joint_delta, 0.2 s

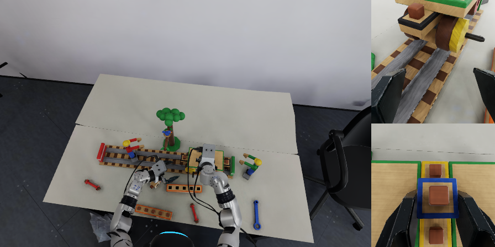R joints -73 -27 20 21 89 60 -63, 429 -93 111, 70 -1 -71, -2 -100 0, 31. L joints -48 32 -21 29 -22 12 -47, 379 46 50, 44 -82 -36, -88 -48 1, 70. Camera 49 -21 1073, 49 3 -87, 9 -100 1

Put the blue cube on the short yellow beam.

R501500501497497498501469 L500500500500500500500501
